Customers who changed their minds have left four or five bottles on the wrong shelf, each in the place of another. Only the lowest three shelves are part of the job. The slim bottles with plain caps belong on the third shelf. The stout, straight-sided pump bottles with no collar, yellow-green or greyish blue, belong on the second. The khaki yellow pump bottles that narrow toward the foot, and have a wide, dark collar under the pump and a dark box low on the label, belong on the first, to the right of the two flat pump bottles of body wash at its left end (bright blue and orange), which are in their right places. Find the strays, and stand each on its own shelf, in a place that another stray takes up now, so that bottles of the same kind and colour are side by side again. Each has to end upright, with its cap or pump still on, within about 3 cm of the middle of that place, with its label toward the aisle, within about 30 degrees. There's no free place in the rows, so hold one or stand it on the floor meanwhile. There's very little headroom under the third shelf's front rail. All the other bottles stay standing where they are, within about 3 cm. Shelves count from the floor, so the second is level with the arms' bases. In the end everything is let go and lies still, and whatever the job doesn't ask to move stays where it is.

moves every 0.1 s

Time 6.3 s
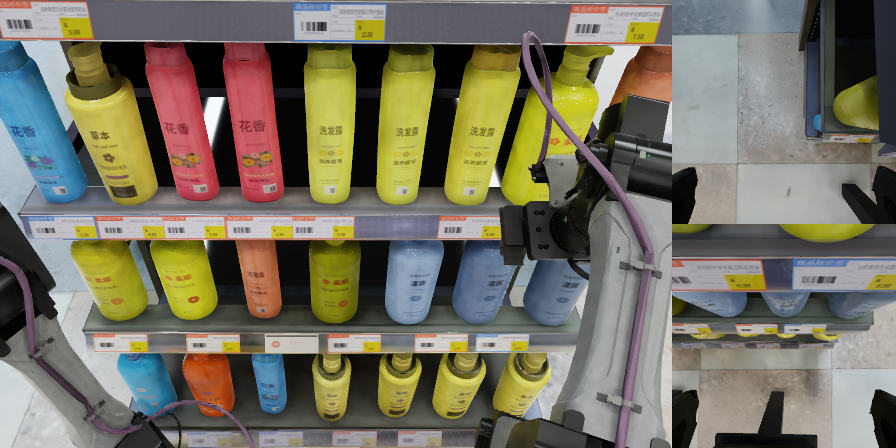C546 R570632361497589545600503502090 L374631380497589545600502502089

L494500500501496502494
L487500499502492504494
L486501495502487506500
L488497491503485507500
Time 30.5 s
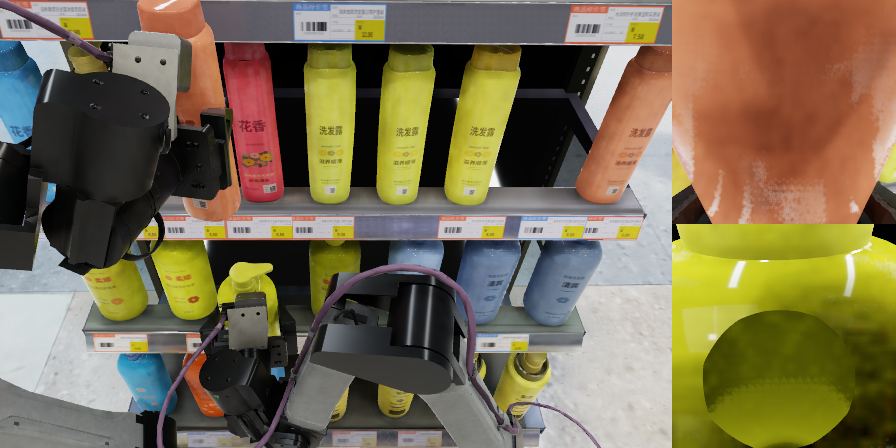C546 R473675372488510599599500512082 L471578358516519597599500483059

R495512512500498502490
R495513511
R496512511499498501490
R497511511499498500490
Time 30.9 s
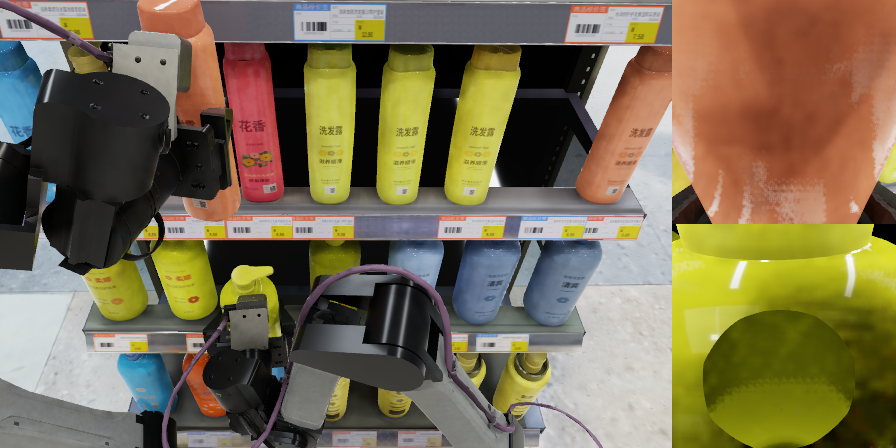C546 R473679374489510599599499511082 L471578358516519597599500483059

R497513512498498496490
R499520512496497491490
R500523516494497489490
R502526520493498489490
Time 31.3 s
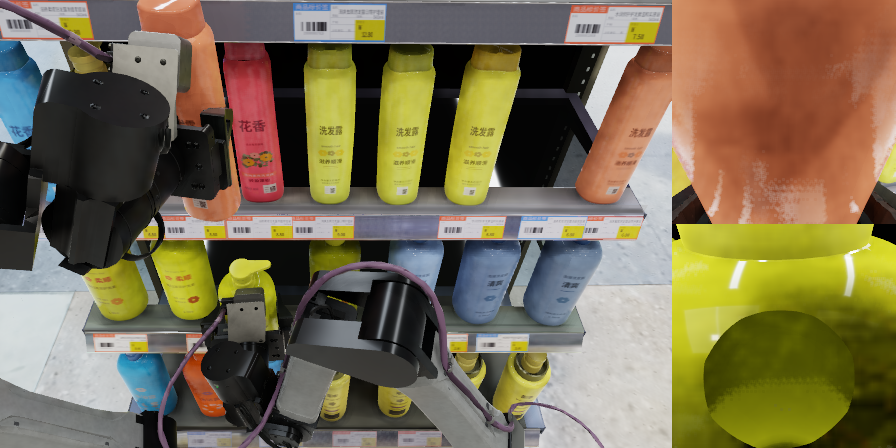C546 R472679378490510599600499510082 L471578358516519597599500483059

R503522525491499491490
R504518527490500493490
R505517527488501494490
R507516526487501494490
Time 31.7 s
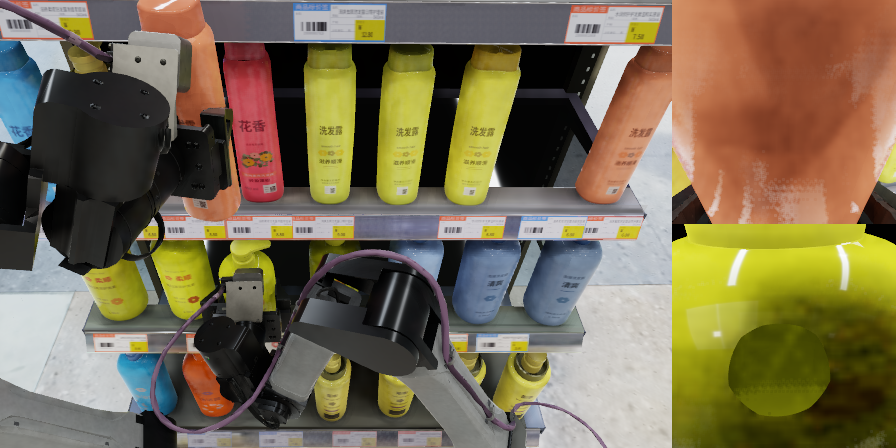C546 R471678386495513599600500506082 L471578358516519597599500483059

R508517518488499494490
R508507520490501497490
R507496523493503501490
R507495520494503500490
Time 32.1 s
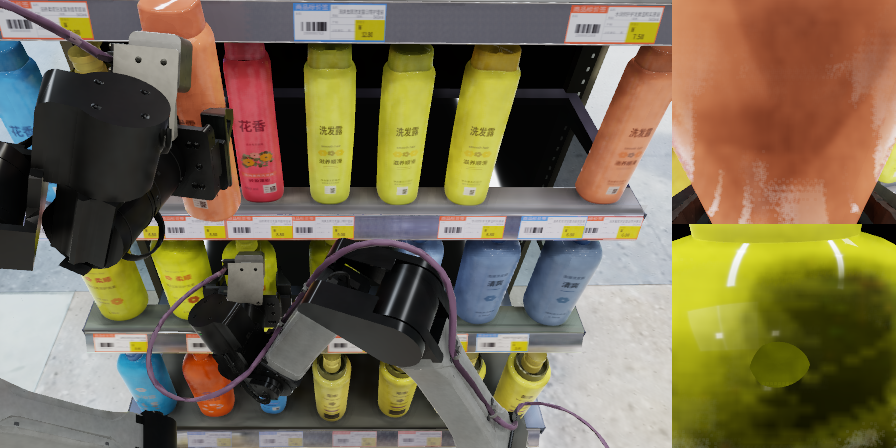C546 R472679392498518598600501502082 L471578358516519597599500483059

R508495515496502499490
R506495506497501499490
R503495502
R503495501
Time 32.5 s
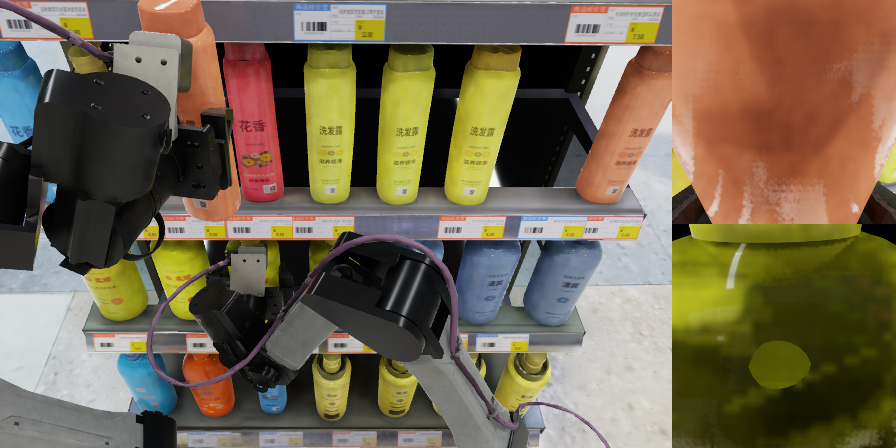C546 R473679395499520598600500500082 L471578358516519597599500483059

R503495501
R503495501
R503495501
R503495501
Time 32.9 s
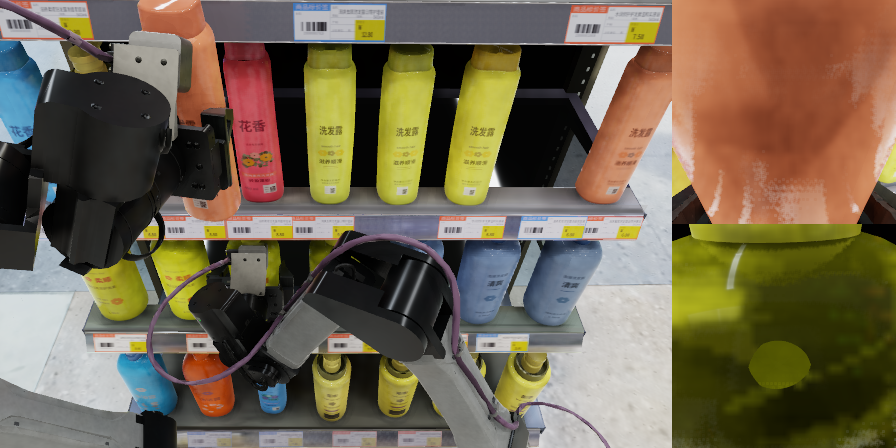C546 R473679395499521598600500501082 L471578358516519597599500483059

R502496501
R502496501
R501496500
R501496500
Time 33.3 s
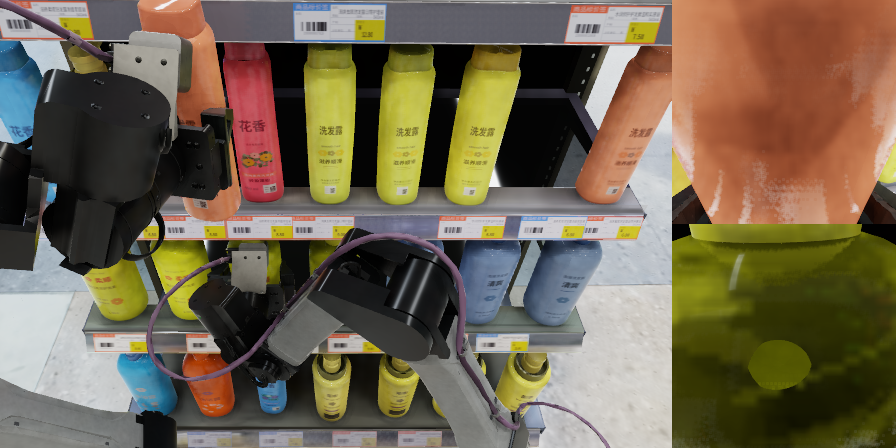C546 R473679395499523597600499501082 L471578358516519597599500483059

R501496500
R501496500
R502503497501500500490
R504510493501501499490
R505518492499500496490
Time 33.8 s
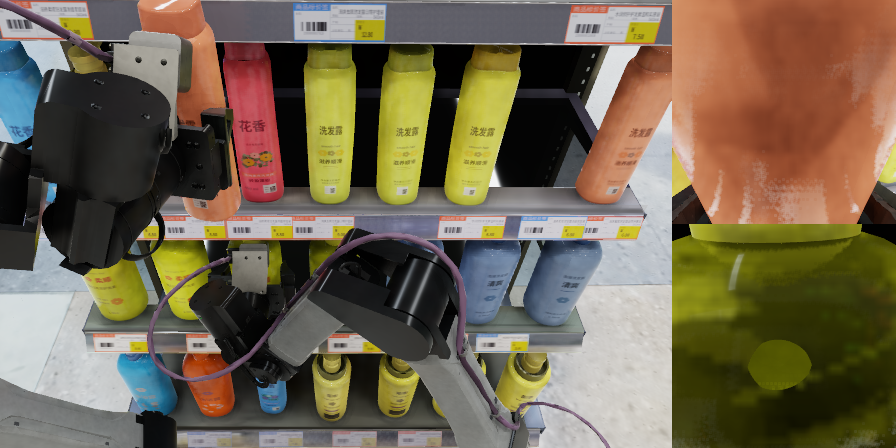C546 R474679395499522597600500501082 L471578358516519597599500483059

R506525492497499493490
R509536490494498488490
R511548488491496483490
R513557486488495480490
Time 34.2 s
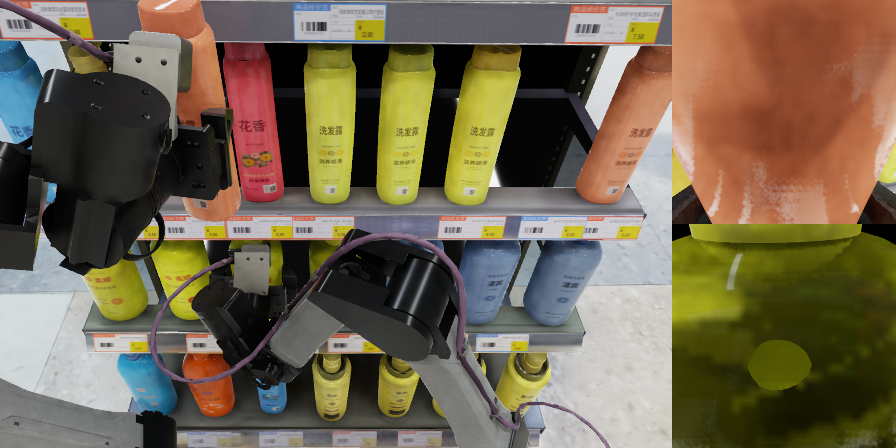C546 R474679395499522598600501501082 L471578358516519597599500483059

R515566484486494476490
R515568484485494475514
R516570483485494474508
R516569483485494474507
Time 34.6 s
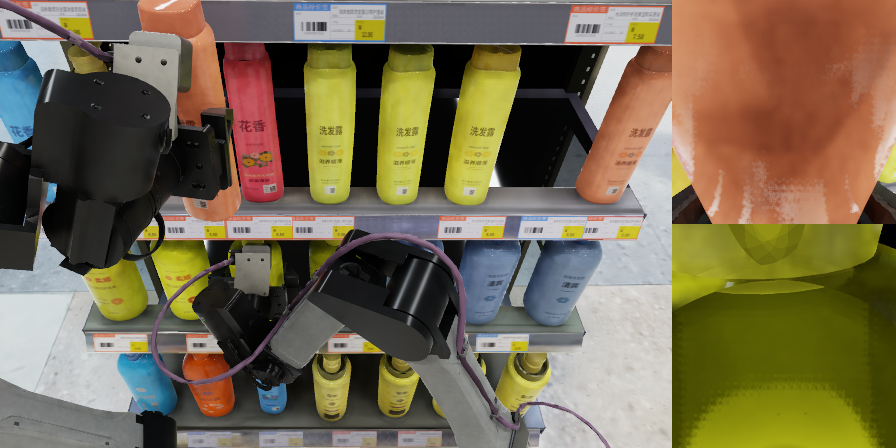C546 R474679394499522598600500501088 L471578358516519597599500483059

R515568484485494475500
R515569482485495476500
R515568483486495477500
R515568483486495476500
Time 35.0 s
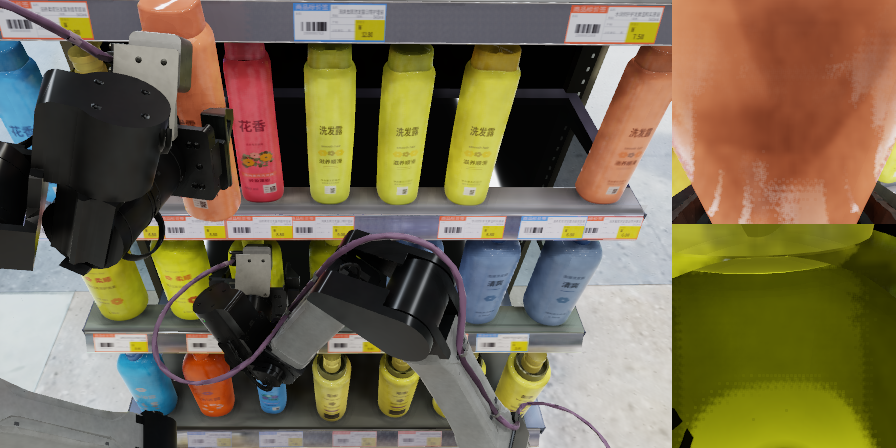C546 R475680394499522597600500501089 L471578358516519597599500483059

R515568483486494476500
R515568483486494476500
R515568483486494476500
R515568483486495476500
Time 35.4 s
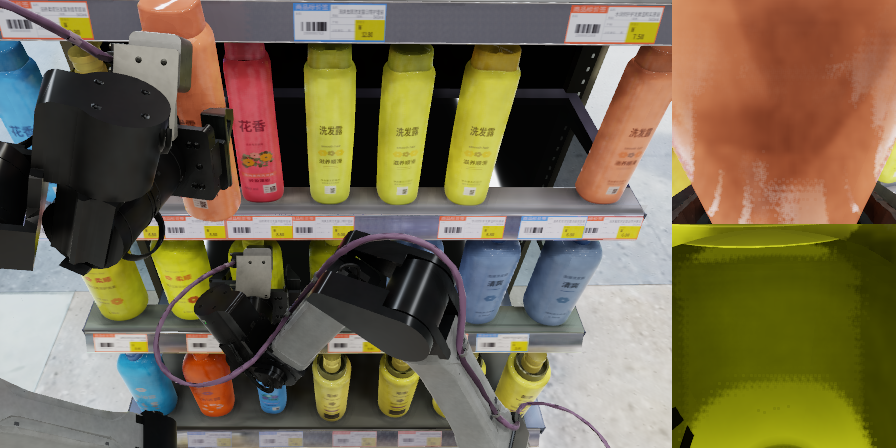C546 R475681393497523597600500503089 L471578358516519597599500483059

R516566483486496477500
R518555481488498478500
R520543480490500480500
R521536477491501482500
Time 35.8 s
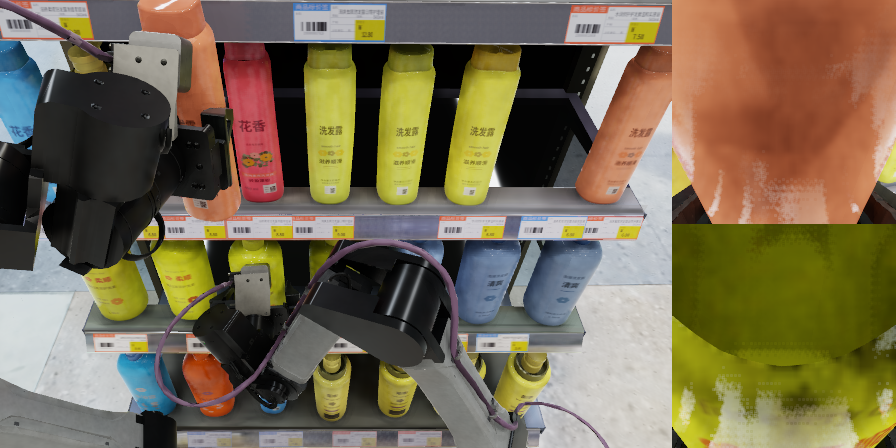C546 R474687389496528596600494506089 L471578358516519597599500483059

R524532473492503482500
R528526466494504481500
R530517463497506483500
R516503464499504490500 L505499501500500499490
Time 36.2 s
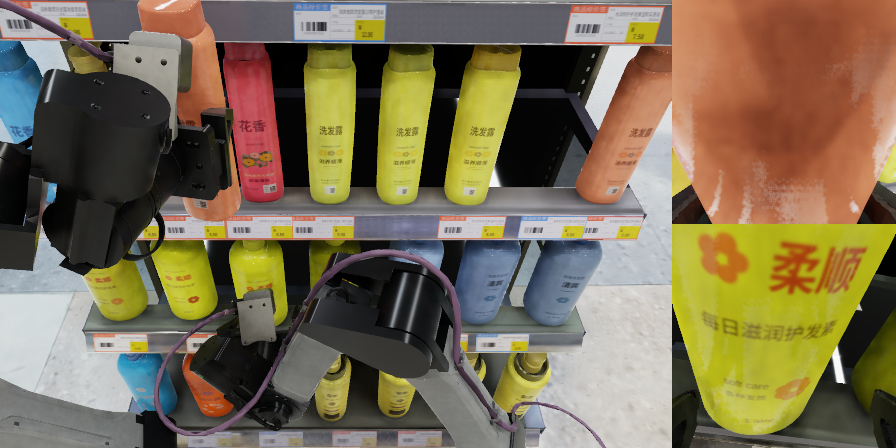C546 R478693378499533595598483507089 L471578358516519597599500483059

R501491466501502498500 L510498502501500498490
R494488472502501501500 L512498502
R505497478500500503492 L520499504501500497490
R518509482497499503492 L526499504501500497490
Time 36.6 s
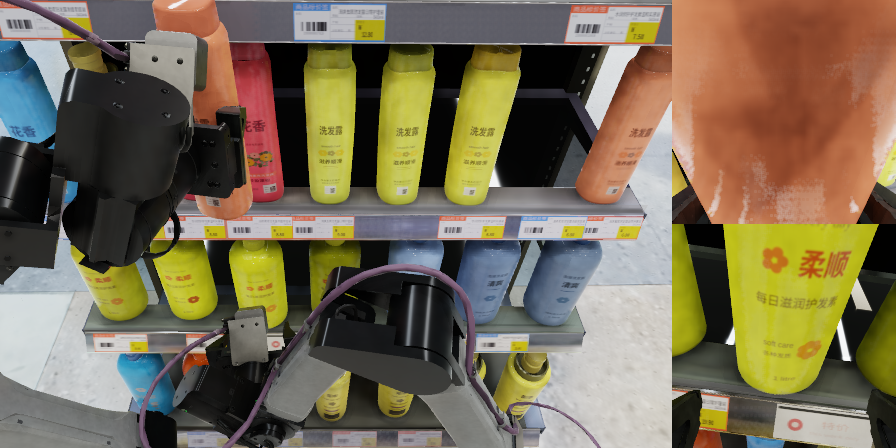C546 R476690369495532595599489509084 L475579359516518597599500483059

R531523482497498501500 L536500505501501497490
R530531481497496501500 L542501505501502497490
R524535480497494503500 L545502504501502496490
R519537481498494504500 L545502504501502495490
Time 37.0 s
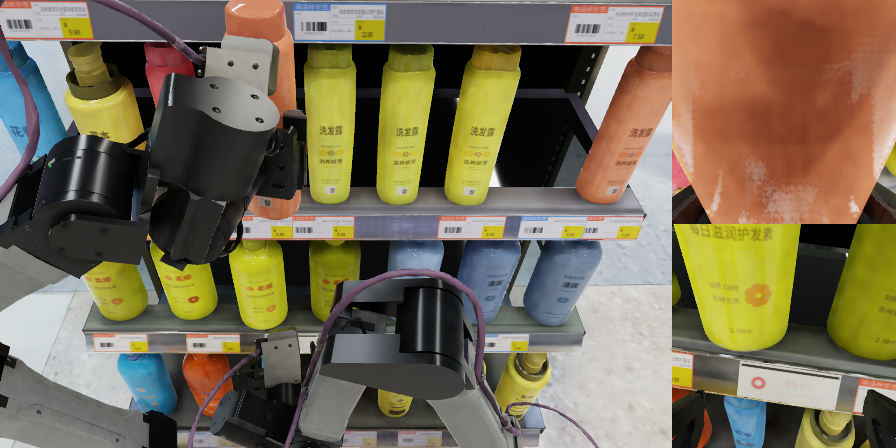C546 R486697363490533594599492513082 L490581361518518597598501481059

R513533485498495503500 L534500502501501495490
R513537486498495501500 L529497502501501494490
R514539485497495500500 L530496502502501494490
R516542485497495498500 L531496502502501494490
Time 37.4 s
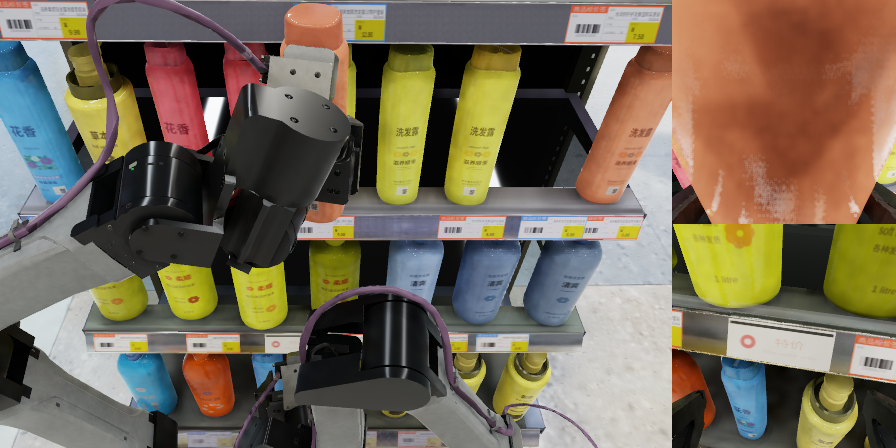C546 R491706359484533593598495518082 L501583362520518596598500480059

R517546485497495496500 L536498502502501495490
R516547486498495495500 L538499502502502495490
R516547487498495494500 L537498502503502495490
R514548489499495493500 L538497502503502495490
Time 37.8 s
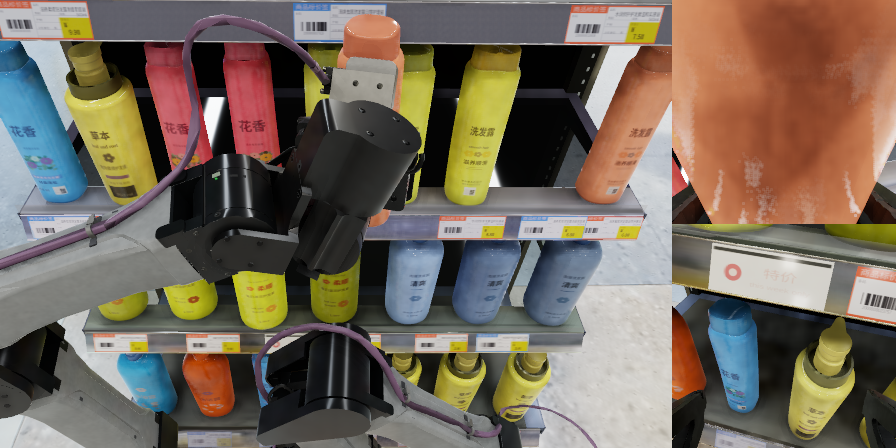C546 R495719355481535592597492524082 L515586363522516596598499478059

R511549490499496493500 L538496501503502495490
R509549491499496493500 L538496501503502496490
R505550493500496492500 L539495501504503496490
R504551495501497492500 L537490500504503494490
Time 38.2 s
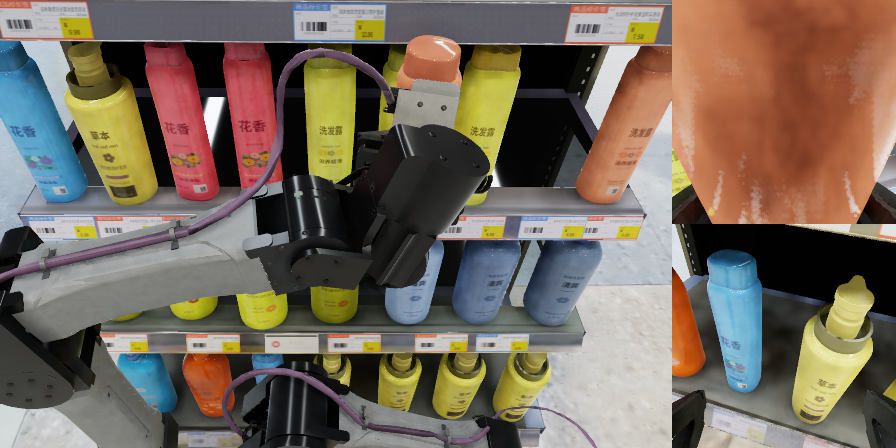C546 R495732352478535591596491527082 L529592364523515596597501476059

R505551496501497490500 L534485500505503492490
R503551498502497489500 L535484500505504491490
R501550499503497489500 L536484500505504491490
R501547500503498489500 L534482499505504491490
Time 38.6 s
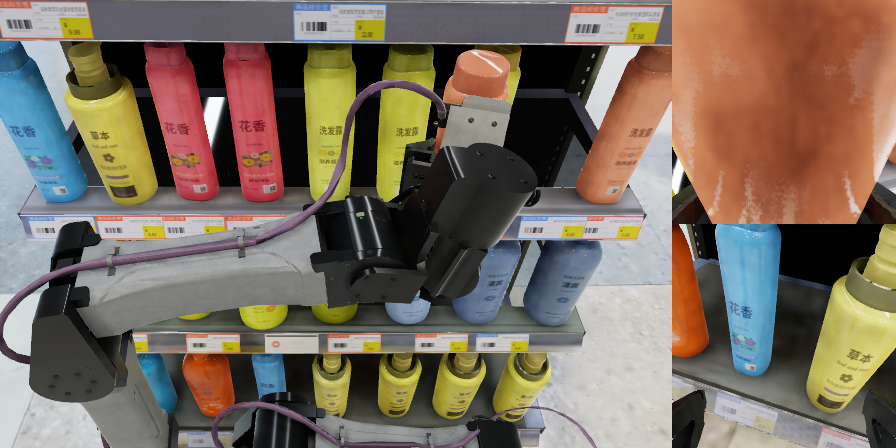C546 R491746352475534591595490530082 L541595365525512596597501475059

R500546503503499488500 L536482498505504491490
R498545505503500488500 L538482498505505491490
R502540506503500488500 L530480498505505492490
R504538510502501488500 L531482498505505492490
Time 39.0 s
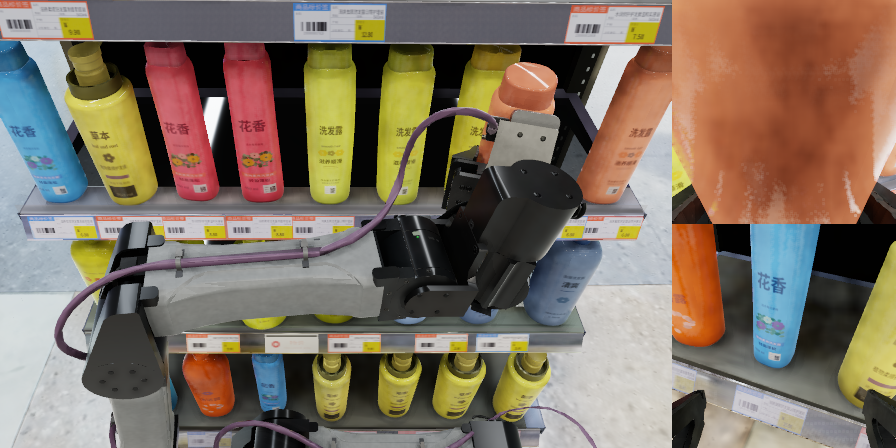C546 R483756352473532591595490531082 L552598365527508596596501473059

R505537515502502488500 L533482497506505492490
R502528522502504491500 L536486497506505492490
R503519525501504493500 L536491497506505494490
R504510522501504495500 L529496497505504496490
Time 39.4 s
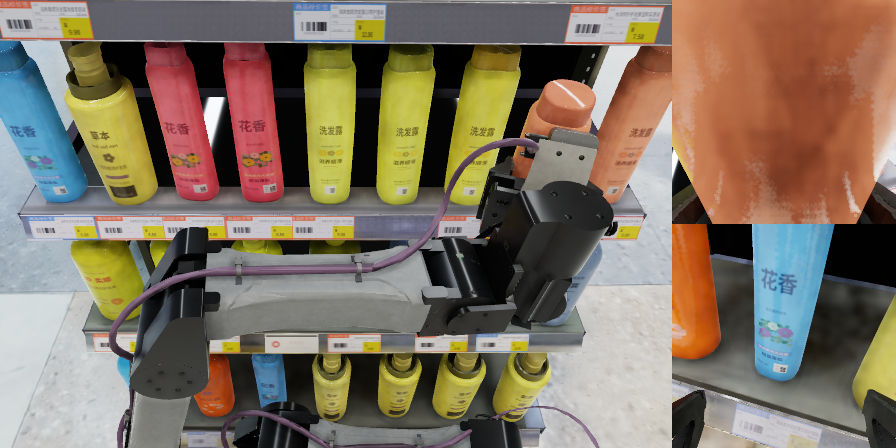C546 R479759359477529593596492526082 L563603365528505596596502472059

R506508517501503496500 L522494498504503497490
R507511508500501495500 L513485498503502496490
R510513503499500494500 L506477497502503494490
R512515501499500492500 L501471497502503492490
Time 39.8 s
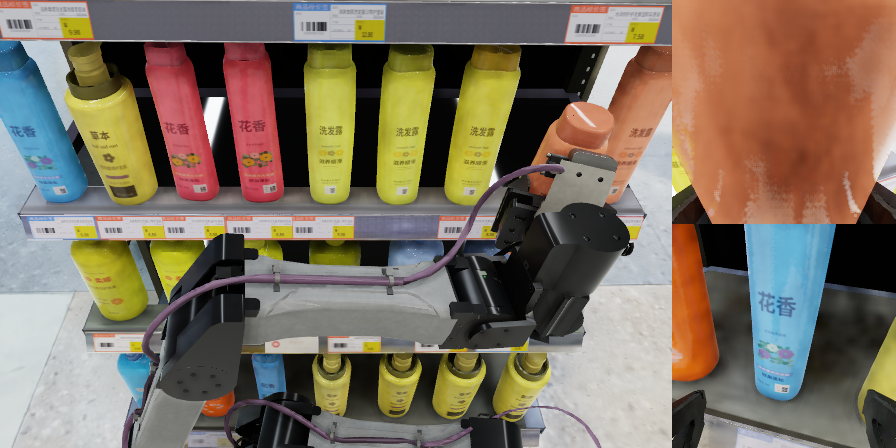C546 R478758362479527594597494524082 L568608366527504596596506473059

R514516501499500491500 L500470496502503492490
R514516500499500491500 L500471496502504493490
R514516500498500492500 L501473496501504493490
R514516500498500492500 L501476496501504494490
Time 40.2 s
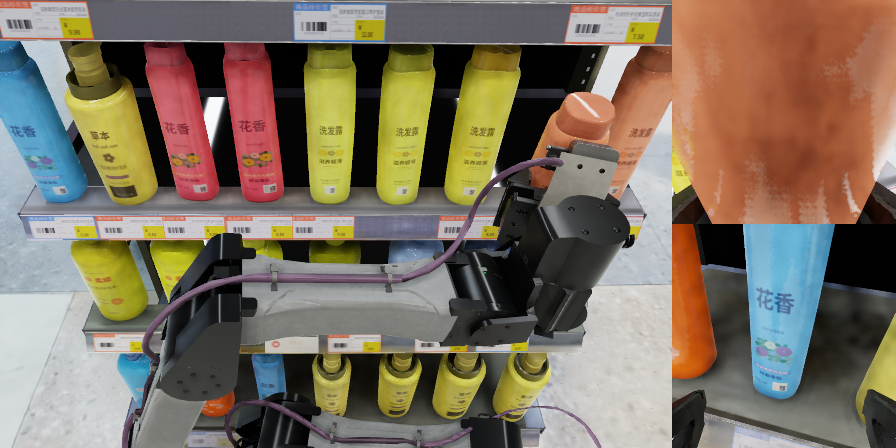C546 R478759362479528594597492524082 L568604366527502596596503473059

R508508501500501496500 L501483497501504496490
R500499502501501501500 L500491498501503498490
R493492502502501505500 L500495498
R491488503502502507500 L498496499
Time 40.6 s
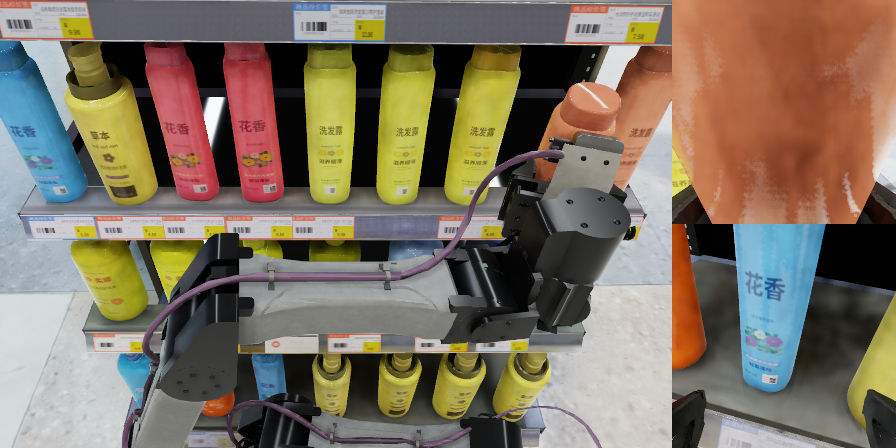C546 R480761362480528594597490524082 L568602365529501596596501471059

R491487503503502508500 L498497499
R491485503503502508500 L497497499
R490483503503503509500 L497497500
R490483503503503508500 L496497500
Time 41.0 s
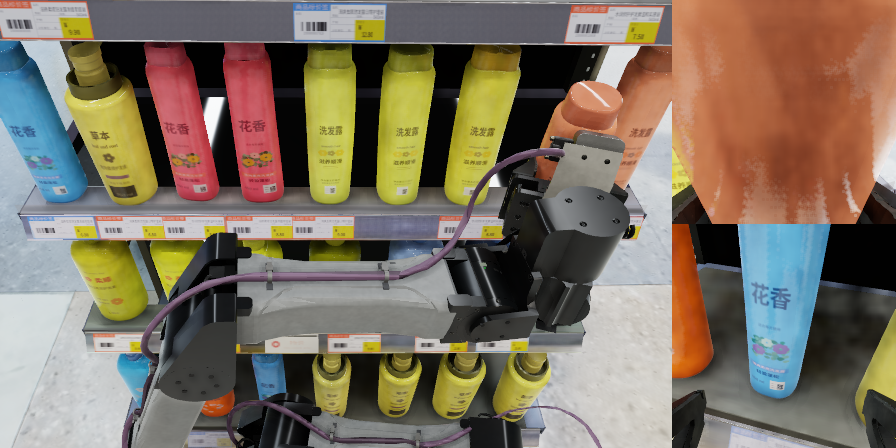C546 R479760362479527594597493523082 L568601365530501595595500470059

R491483503503503508500 L497499500
R490484503503503508500
R491484503503503507500 L500504500
R491485503503503507500 L502506500
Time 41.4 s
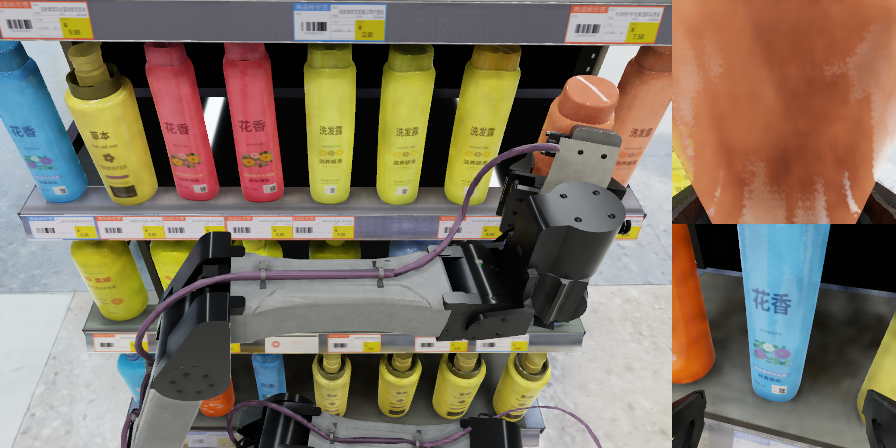C546 R478759363479526594597495523082 L567600365530500595595499470059

R492486502502502506500 L502505501
R492487502502502506500 L501504501
R493488502502502505500 L501504501
R493489502501501504500 L501504500
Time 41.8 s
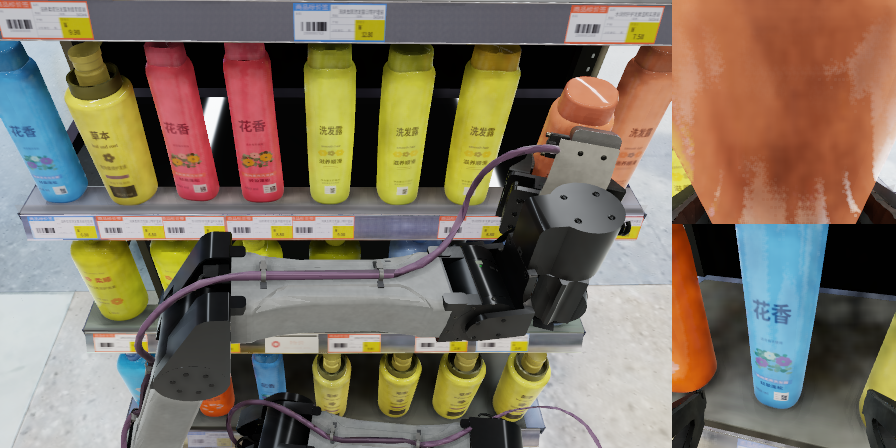C546 R477757363480524595598497521082 L567600365530500595595500470059

R495492501501501503500 L501503500
R497496500 L501503500
L501503500
R502503499 L501503500
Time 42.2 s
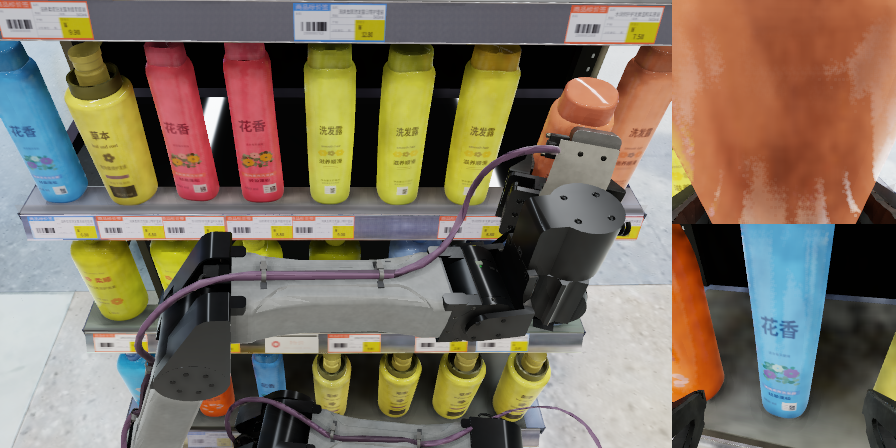C546 R476755363480522596598500520082 L567600365530500595595500470059

R501503499 L501503500
R501503499 L501502500
R501503499 L501502500
R501503499 L501502500
R501503500 L501502500
R501503500 L501502500
R502503499 L501502500
R502503499 L501502500
R502503499 L501502500
R502502500 L501502501
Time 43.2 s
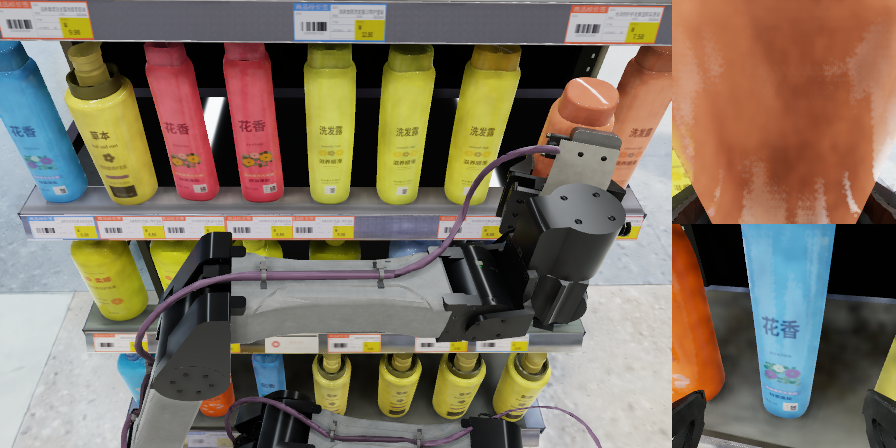C546 R476755363480522596598500520082 L567600365530500595595500470059

R502502500 L501502501
R502502500 L501502500
R502502499 L501502501
R502502499 L501502500
R502501500 L506506505499501501490
R502501500 L510511510499502502490
L513513518499502501490
L516513525499503499490
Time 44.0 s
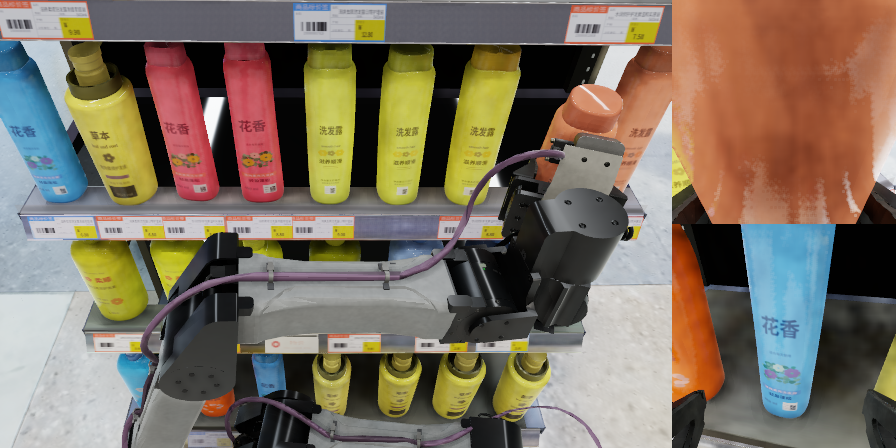C546 R476755363481522595598500520082 L570604366531502595595502469059

L514515532497502501490
L512514535496501502490
L509505534495500501490
L508500532494500500490
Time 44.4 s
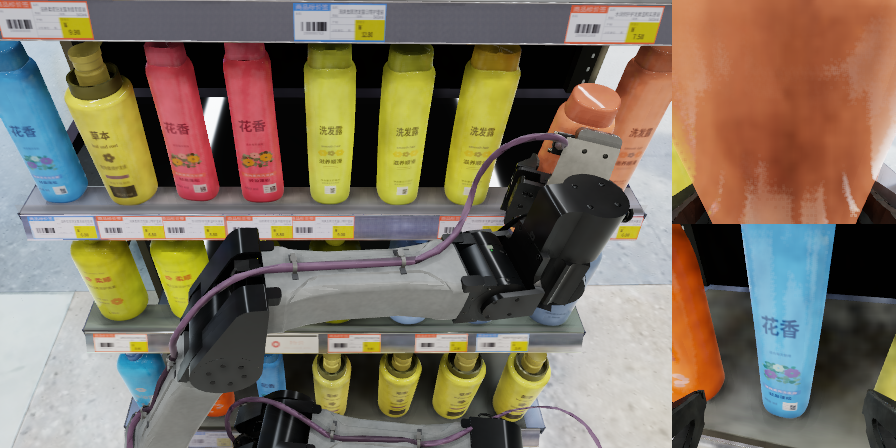C546 R476755363481522595598500520082 L574608375532506595595505468059

L505501534493498500490
L504503531493498501490
L504503525493499502490
L504503521493499502490
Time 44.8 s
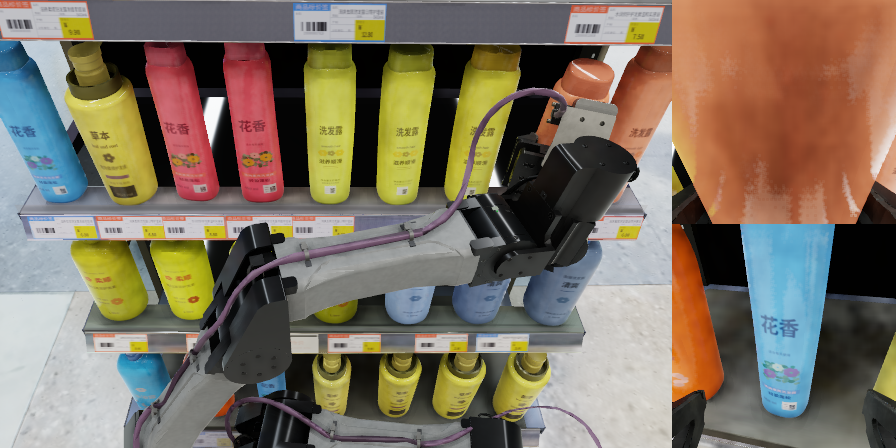C546 R476755363481522595598500520082 L575607384530511595595504469059

R496501505500499500500 L503503519494499502490
R492502510499498500500 L502503519494499501490
R492503520499499500500 L500502518495498501490
R491500528500501501500 L499502517496498500490
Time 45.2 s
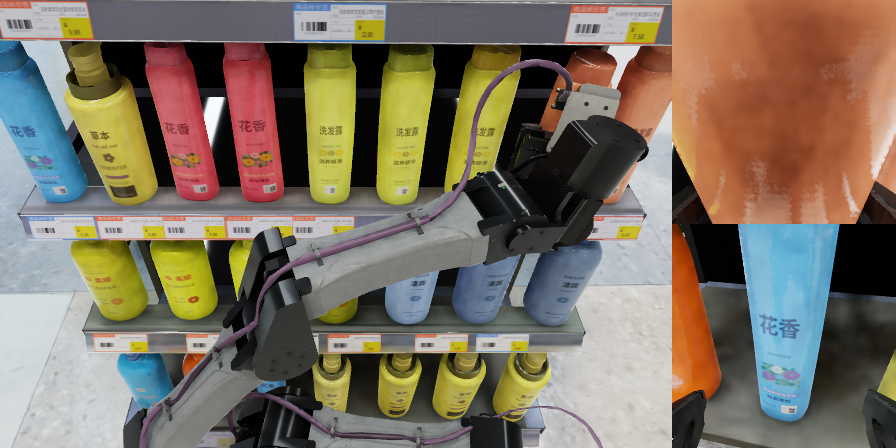C546 R475756367481523595598499520082 L577607389530516594595504469059

R491501532500502499500 L498502515496498500490
R492503532499501496500 L497502514497498500490
R493502530499501496500 L497501513497497500490
R494502526499501496500 L496501511498497499490
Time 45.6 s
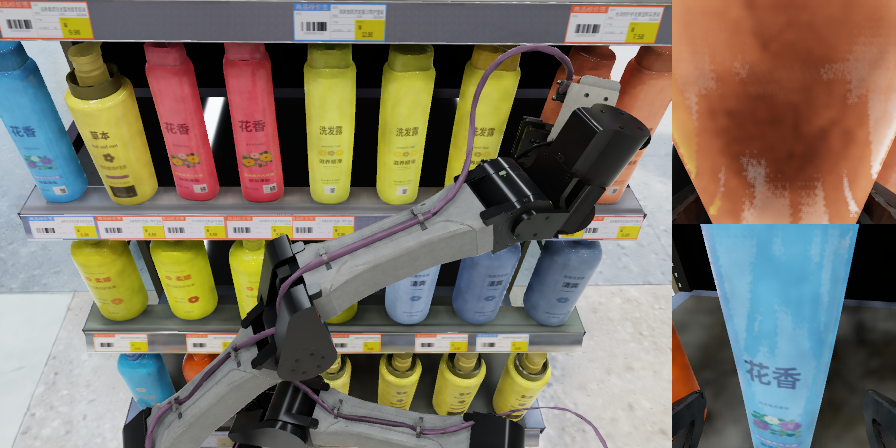C546 R474756377485523596599500515082 L578607391530519594595504469059

R494502522 L495500509498497499490
R494501517500500498500 L495500507
R495501514 L496499508499498498490
R497500512500500499500 L496499508499498497490
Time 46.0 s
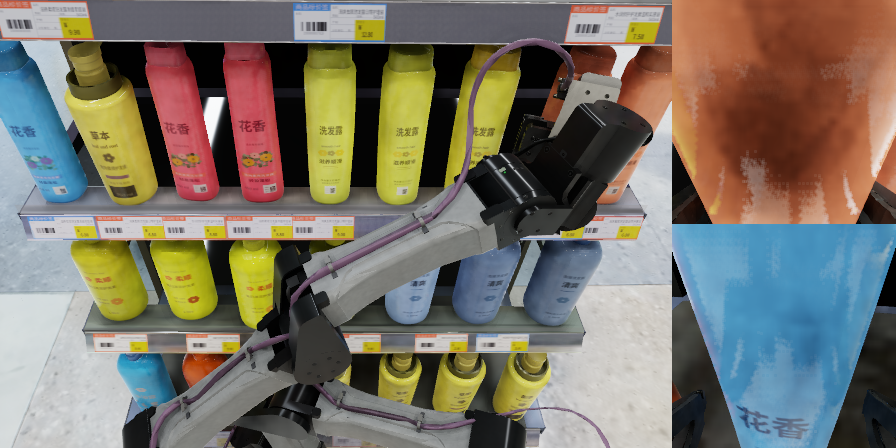C546 R473757383487523596599500513082 L579607392530520593595504469059

R497500511 L496499508500498497490
R497497509500501500500 L496494505500498497490
R497494507 L496490501501499496490
R497495505 L496490502501499496490
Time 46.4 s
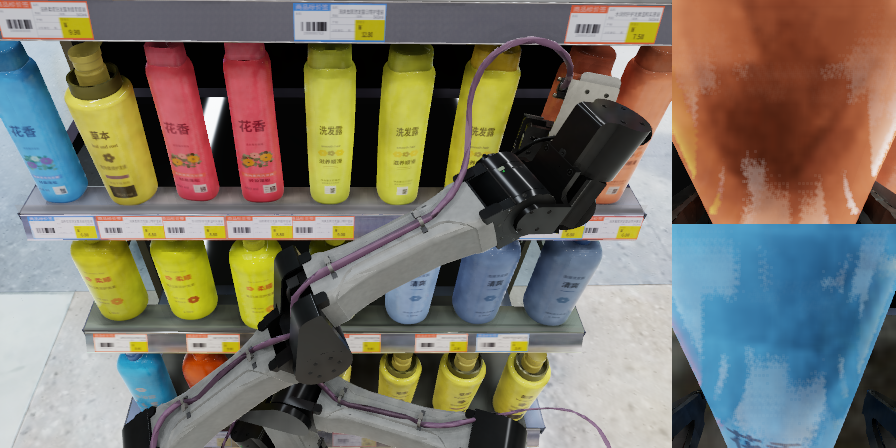C546 R473757384488524596599499512082 L579607392531520593595503468059

R497494504 L496491502501498496490
R496494504 L496491502501498496490
R496493504 L495491503501498496490
R495493504 L495491503501498496490
R495493504 L495490502501498496490
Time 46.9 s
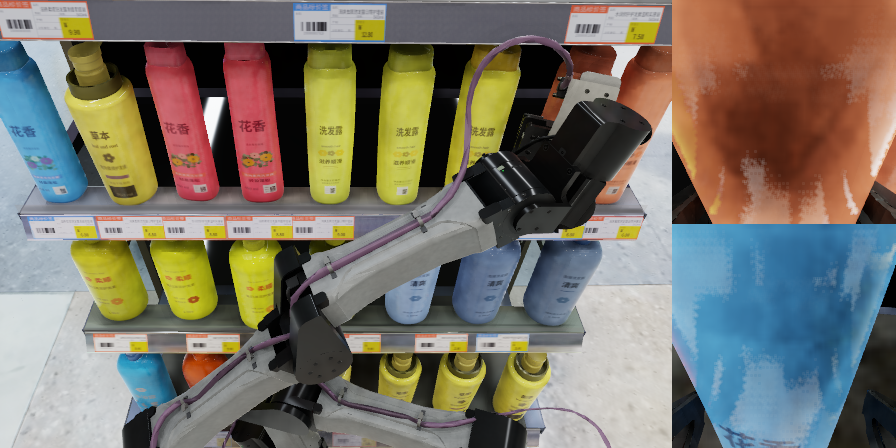C546 R474757384489524596599498512082 L579606392531520593595503468059

R494493504 L496492503501498496490
R494493504 L497495503501498497490
R494493503 L498498503
R494493503 L498501503
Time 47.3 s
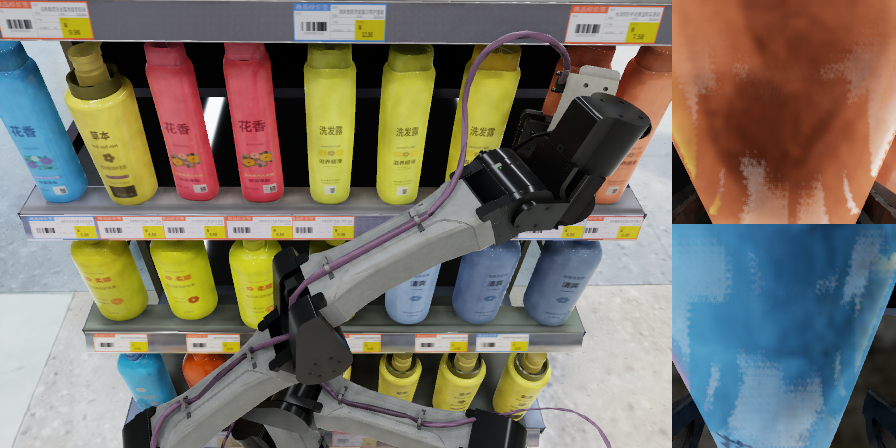C546 R474757385489524596599498512082 L578605391531519593595501468059

R494494502 L498500503
R496496501 L498500503
L499500502
hold
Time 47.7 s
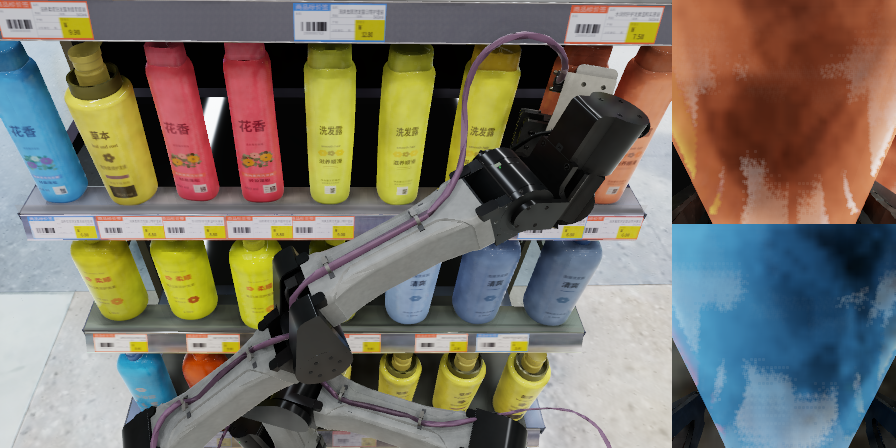C546 R473755385488524596599499512082 L578605392530518594595500469059

hold
hold
L499496498
L497491498
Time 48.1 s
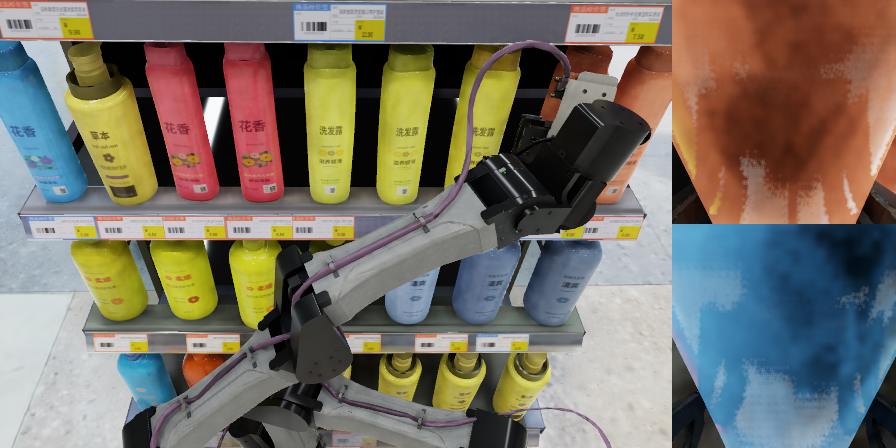C546 R473755385488524596599499512082 L579607393529519594595501470059

L497491498
L496492497
L496492497
L496492497
